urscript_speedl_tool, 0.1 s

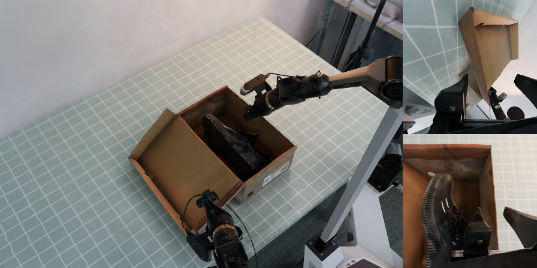R 168 934 814, -30 86 41, 79 -2 62, 50. L 41 924 468, -9 59 80, -52 -72 46, 97. Camera 1042, 0 79 61, 100 0 0

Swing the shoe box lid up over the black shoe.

speedl(in_tool([0.000, 0.000, 0.000, 0.03, 0.04, 0.03]), a=5) # right
rq_move(228) # right
speedl(in_tool([0.018, -0.015, 0.069, 0.52, 0.23, -0.06]), a=5) # left
rq_move(6) # left
